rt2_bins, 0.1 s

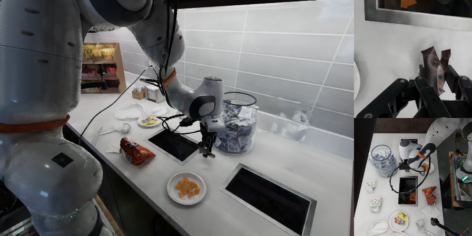R 533 -4 43, 1 -1 -100, 99 13 1, 33. Camera 16 -346 574, 60 62 -50, 72 -70 -1

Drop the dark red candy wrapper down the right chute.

0 126 118 134 128 128 133 253
